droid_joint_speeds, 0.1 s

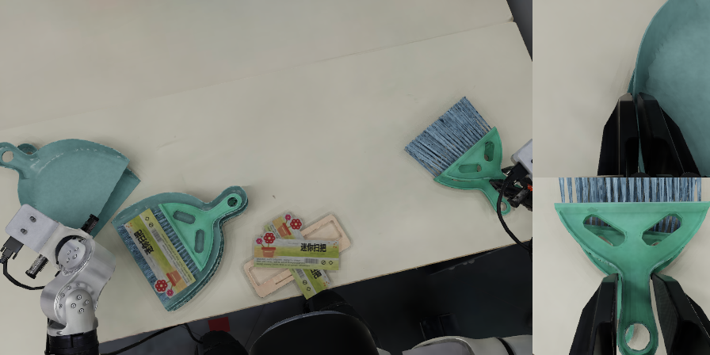R joints 11 -82 -8 23 47 16 56, 239 -391 61, 56 29 -77, 45 -89 0, 25. L joints -22 49 4 -8 -97 40 78, 315 335 64, 52 51 -69, 69 -72 -1, 3. Camera 88 38 937, 26 -6 -96, -23 -97 0

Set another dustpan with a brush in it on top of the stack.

[0.01, 0.00, 0.00, 0.00, 0.00, 0.00, 0.00, 0.91, -0.07, 0.26, 0.05, 0.06, -0.28, 0.36, -0.31, 1.00]
